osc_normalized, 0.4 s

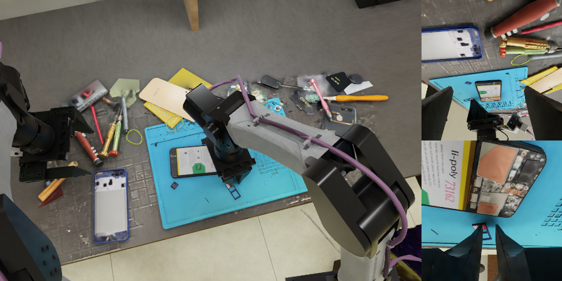R 257 -39 17, -2 -1 -100, 22 -98 1, 15. L 329 256 104, 3 -16 -99, 100 -8 5, 86. Camera 50 38 809, 36 -5 -93, -13 -99 0

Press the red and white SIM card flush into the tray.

[-0.018, 0.051, -0.011, -0.004, -0.012, 0.227, 0.42, 0.000, 0.000, 0.000, 0.000, 0.000, 0.000, -1.00]
